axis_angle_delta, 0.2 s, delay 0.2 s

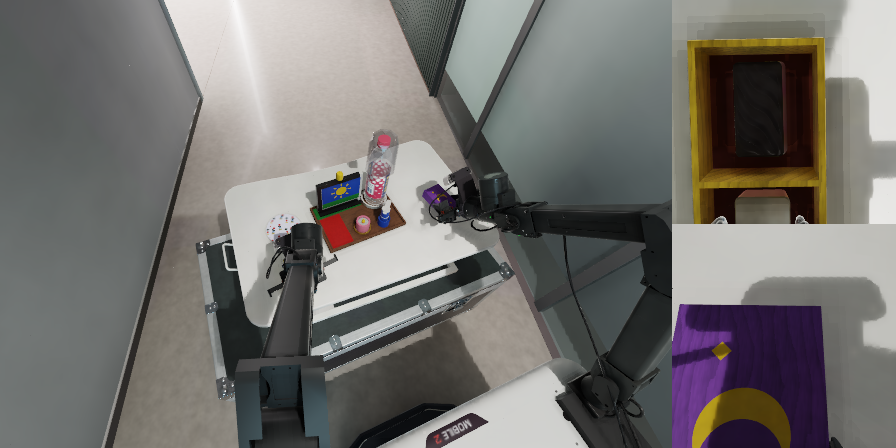R 518 -269 45, 76 10 -64, 13 -99 0, 53. L 455 178 22, 37 5 -93, 13 -99 0, 24. Camera 142 209 709, 52 -20 -83, -37 -93 0

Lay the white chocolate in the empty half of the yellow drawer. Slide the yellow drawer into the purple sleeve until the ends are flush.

right position: 0.0 0.0 0.0; rotation: -0.03 1.00 -0.08 0.1; gripper: 1.3
left position: -0.5 0.0 2.4; rotation: 0.11 -0.99 0.03 2.4; gripper: 6.2
